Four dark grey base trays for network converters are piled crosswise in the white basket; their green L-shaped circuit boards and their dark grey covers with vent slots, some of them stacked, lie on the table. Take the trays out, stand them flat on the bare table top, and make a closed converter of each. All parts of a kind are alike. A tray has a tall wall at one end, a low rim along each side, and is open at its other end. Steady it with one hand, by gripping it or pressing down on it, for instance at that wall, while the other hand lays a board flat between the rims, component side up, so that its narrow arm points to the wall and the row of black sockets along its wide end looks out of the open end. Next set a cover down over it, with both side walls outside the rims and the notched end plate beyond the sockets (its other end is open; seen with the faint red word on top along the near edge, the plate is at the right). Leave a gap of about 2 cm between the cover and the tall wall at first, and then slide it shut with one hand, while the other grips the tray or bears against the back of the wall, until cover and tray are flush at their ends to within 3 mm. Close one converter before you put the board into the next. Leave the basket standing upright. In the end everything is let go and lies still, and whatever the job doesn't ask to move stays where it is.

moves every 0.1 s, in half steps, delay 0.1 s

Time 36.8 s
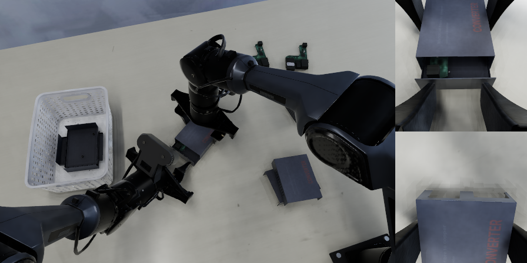C562 R501655329499600500580501440073 L490655311549558565579501439040

R485492480 L512494511503500497500
R487492480497502503490 L512494511
R488492482497502503490 L510496509
R490492483497502503490 L510496509
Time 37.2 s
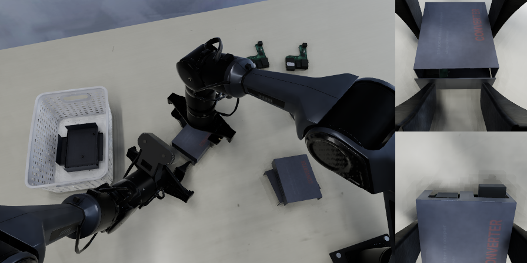C562 R500654327498600500580501440073 L491655312549558565579501439040

R491492485 L510494509
R491492485 L510494509
R493490488 L510494509
R495490488 L510494509
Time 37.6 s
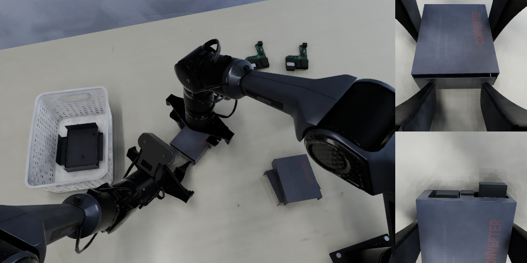C562 R499654326498600500580501440073 L491655312549558565579501439040

R496490491 L510494509
R496490491497502503514 L511488505505502497500
R496490491497502503514 L510480501507504498500
R498490493497502503510 L500478498504502499500
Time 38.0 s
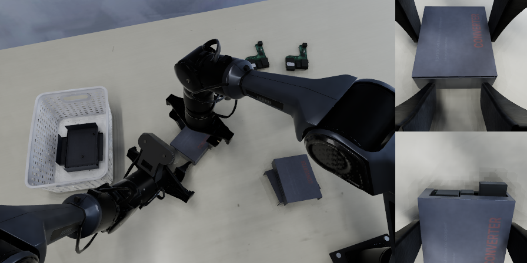C562 R499654326498600500580501440081 L491655312549558564579501439040

R502492499 L491478496502498499500
R502488499 L490476491
R504484501 L489480487
R502484500 L490484491
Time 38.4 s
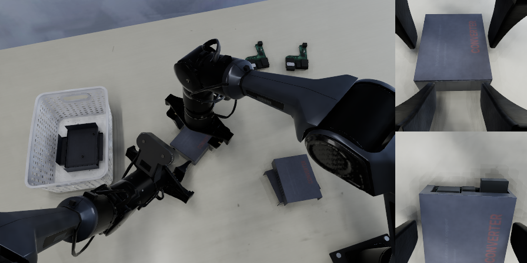C562 R498654326497600499580502440086 L491652311550557565579501439040

R502486500 L491490494
R503502495496502501500 L493502496498500500500
R503518488492502498500 L495512495498502501500
R503516488494502499500 L497510495
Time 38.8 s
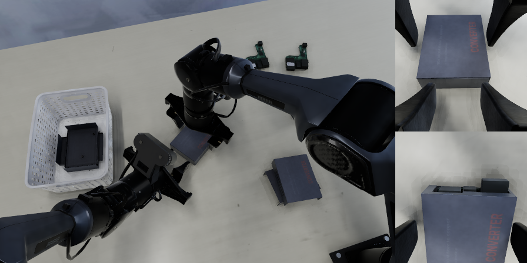C562 R498654326497600500580502440086 L490651310550557565579501439040

R504514491494502499500 L497508497
R502508492 L497506497
R504506491 L497506497
R502506492 L497506497
R502506492 L499504498
R502506492 L498504500
R502504492 L498504500
R502504492 L499504498
R502504492 L498504500
R502504492 L498504500
R502504492 L499504498
R502504492 L498504500
R500478494498500501500 L497488497500500498500
R497450497499498504500 L497472495503498495500
R511420513505496505500 L488456489503498497500
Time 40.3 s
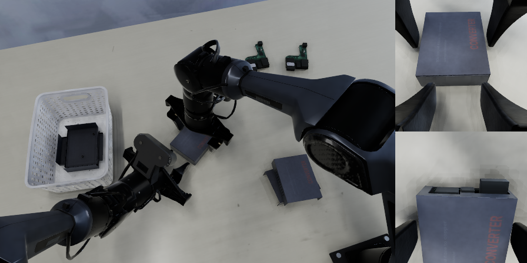C562 R499654326498600498580501439086 L490651310550558565578501438040

R524396529509496506500 L484446483500498500500
R552398563514486508500 L486422490501498502500
R575408587517476506500 L490402498502498500500
R597446614519458499489 L480396507507494504500
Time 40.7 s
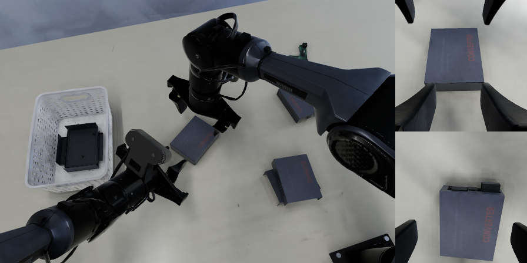C562 R501640331493600503582508443086 L488641308550556566579501439040

R608476625517446492489 L469396517511490507500
R613492630518438486494 L443414529514484524481
R613500630517436484500 L425430536515480539481
R610504634521434481500 L407462540503484559491
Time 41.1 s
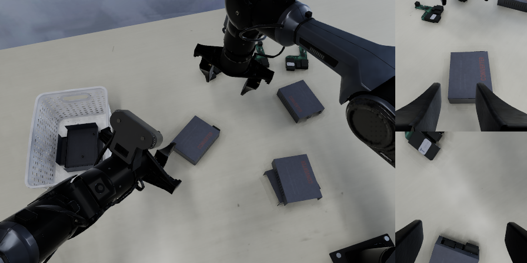C562 R517636352492599512594512469075 L483626311543556571581511443026

R609506640523434481500 L401484540494486573500
R603520630521442481500 L395494539478494577500
R595534620518450480500 L395496537469502579500
R569544586510466484500 L399506532455514571500
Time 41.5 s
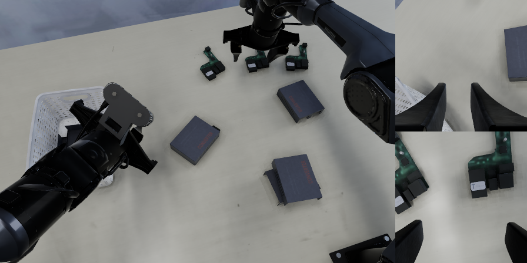C562 R533639373495598519600505503075 L467622318514569571574540446022

R545548557503478488500 L402512528446520565500
R524532529501490494500 L404518529439534552500
R511516515 L409520526433544543500
R501508502500498500500 L413528525435556527500
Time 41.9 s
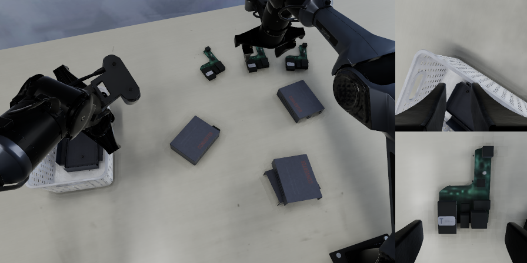C562 R540647381497598520599500515075 L450623324494588548550544426022

R493508496498500501500 L417534524437562513500
R495508497 L429550521448554501500
R495506497 L438564517460542496500
R495502497 L462576513472524495500
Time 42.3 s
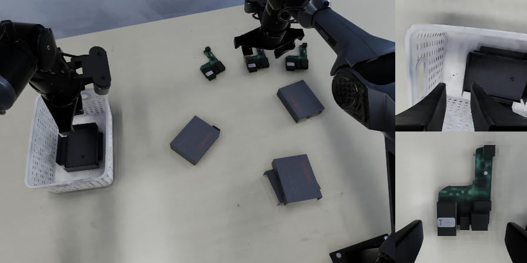C562 R540648381498598519599499515075 L436629329497598519521520404022

R496500499 L479584511481512495500
L492566506488506497500
L499546504492502498500
R496498499 L496524501496502501500
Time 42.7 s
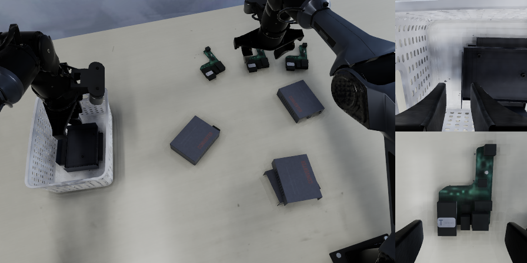C562 R540648380498598519599499515075 L432641330500600508514507401022

R496498499 L493516496496502501500
L493508496
L494506499
L494504499
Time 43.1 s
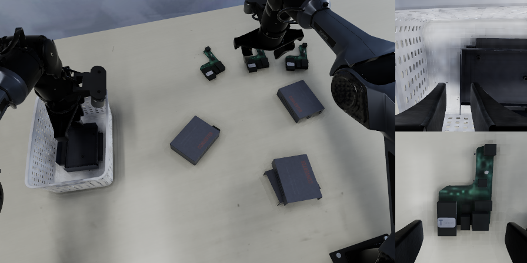C562 R540648380498598519599499515075 L432643330500600506514506401022

L494504499
L494504499
L494504499
L496504499
L496504499
L496504499
L496502499
L496502499
L496502499
L496502499
L496502499
L496502499
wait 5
L500504500500498500500
L500508500500496500500
L506522501
L510534502500498502500
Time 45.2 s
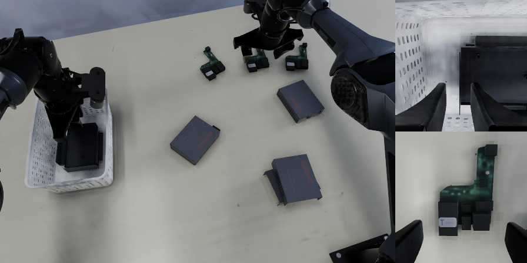C562 R539648380497598519599500515075 L431645330500600505514505401022

L510538502
L508534500
L508524500
L506514500
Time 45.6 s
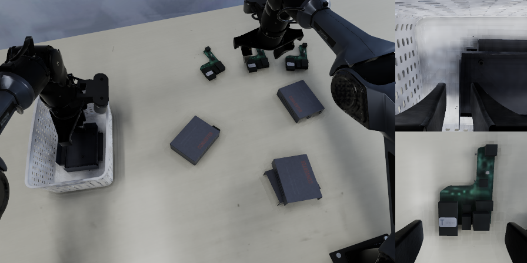C562 R539648380497598519599500515075 L431650330499600505514505401022

L506508501500500500478
L506504500500500500478
L506502500500500500491
L506502501
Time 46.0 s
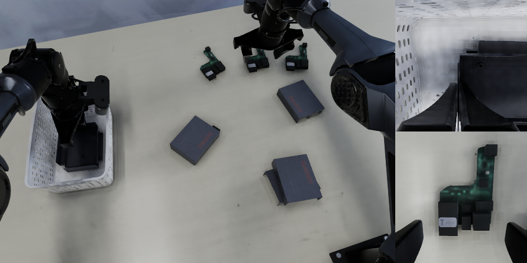C562 R539648380497598519599500515075 L431651330499600505514505401001

L506504501
L506504501
L507476504504500499499
L509450506
L505420505508500500499
L501396504511498499499
L501384496515500500499
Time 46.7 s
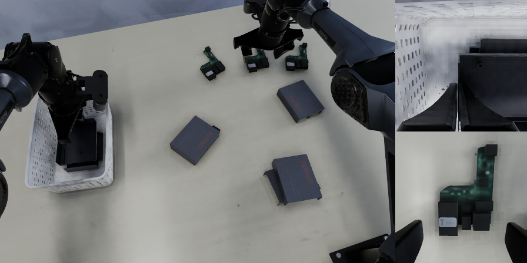C562 R539648380497598519599500515075 L431645331499600507514507401001

L502384492518502501499
L502382492522502502499
L502382492525502500499
L519394484523500500499
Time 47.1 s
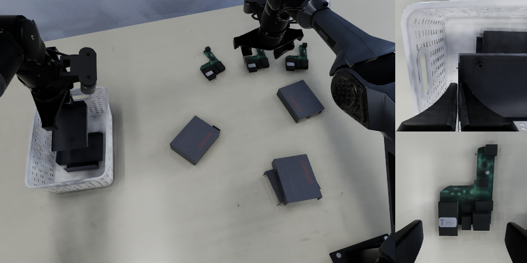C562 R539648380497598519599500515075 L431628331499598517514517402001

L535406478519500499499
L560436466510496494499
L581462459504490491499
L598490449496468483499
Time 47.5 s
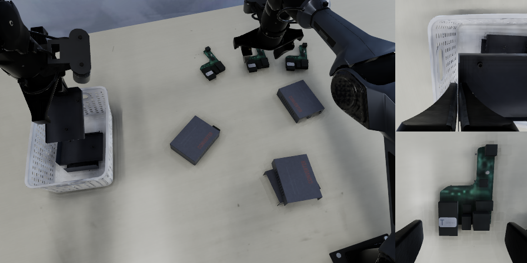C562 R539648380497598519599500515075 L436615329499596526514526405001

L605506445490448475499
L603516444489428470499
L601520444487418470499
L599532445482410473499
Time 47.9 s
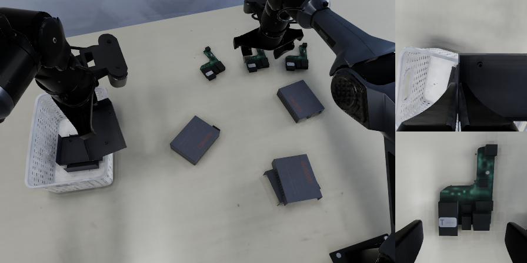C562 R539648380497598519599500515075 L452617320502598522543519412001

L598544447480408474499
L598544447479406478499
L597548444478406480499
L595546444479406484499
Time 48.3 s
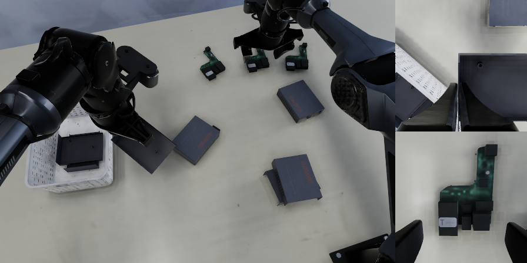C562 R539648380497598519599500515075 L467623312504599515582505443001

L595544444481406487499
R500508498 L595540450482404489499
R500514498 L599536453484404490499
R500526498 L598538455485404494499
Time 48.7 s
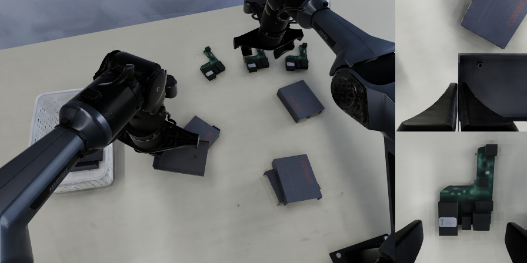C562 R540648380497598519599500515075 L483631303502600507600498491001

R498534500 L598538455486404497499
R500536502 L597544459488408497499
R500534502 L597548461490410498499
R500526502 L582558463492428498499
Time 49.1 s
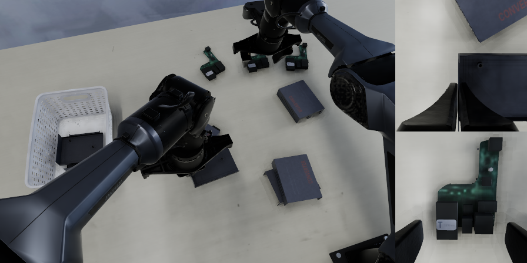C562 R540652380497598518599500516075 L498639296499600500591501541001

R501518502 L569566464494444500499
R500512502 L547564477496468501499
R500510502 L529560485498482501499
R500510500 L515544491498490500499
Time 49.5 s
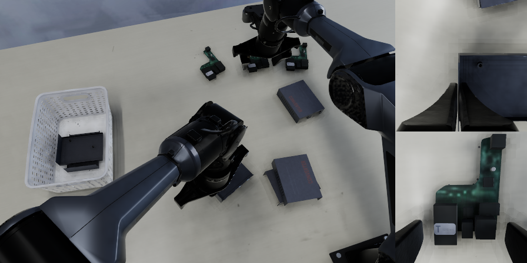C562 R540654380497598519599500516075 L507650291497600496576505565001

R500510500 L510528494
R500508500 L509512496500498498521
R500506502 L507506496500498498521
R500506502 L500504500500500498514
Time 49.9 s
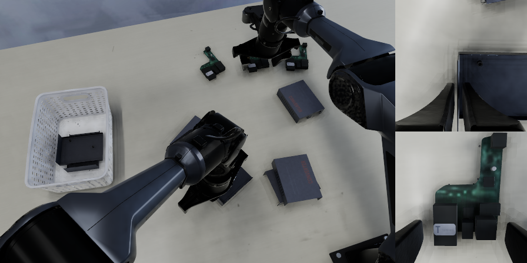C562 R540655380497598519599500516075 L508654291497600497575505566013

R500506502 L495504505502500500500
R500506502 L495504503
R500506502 L495502503
R500504500
